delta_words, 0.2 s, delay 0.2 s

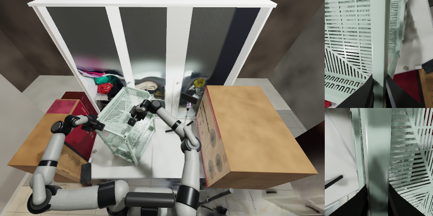R -181 759 534, -30 95 5, -88 -30 36, 21. L -412 738 458, 22 95 23, -36 30 -88, 13. Camera 1306, 0 77 64, 100 0 0

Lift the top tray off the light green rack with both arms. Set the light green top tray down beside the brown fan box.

R up 2 tipaway 0 close 21 L right 1 up 2 near 1 cw 1 tipleft 1 close 13
